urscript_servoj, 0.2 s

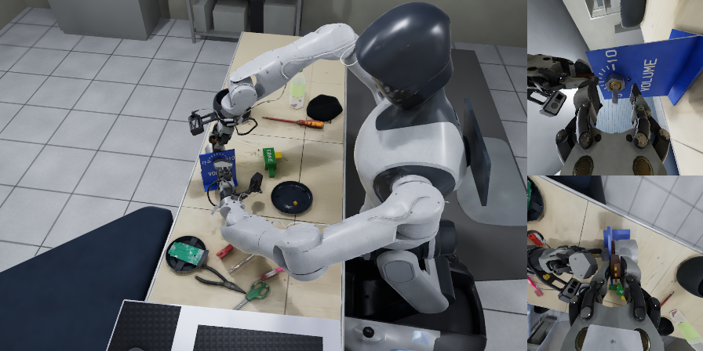R joints 48 -88 -55 -67 61 12 49, 580 -65 189, 37 11 -92, 38 -92 5, 15. L joints 1 -63 28 -69 95 40 18, 560 -23 124, 40 -92 3, 14 3 -99, 51. Camera 291 835 1122, 9 -64 -76, -99 -15 1
servoj([0.8445, -1.5315, -0.9666, -1.1743, 1.0637, 0.2147, 0.8499]) # right
rq_move(223) # right
servoj([0.0221, -1.1023, 0.4844, -1.1957, 1.6630, 0.6967, 0.3140]) # left
rq_move(146) # left

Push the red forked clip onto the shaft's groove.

servoj([0.8402, -1.5320, -0.9676, -1.1753, 1.0639, 0.2150, 0.8455]) # right
rq_move(255) # right
servoj([0.0043, -1.0040, 0.5073, -1.2814, 1.6877, 0.7178, 0.3133]) # left
rq_move(148) # left
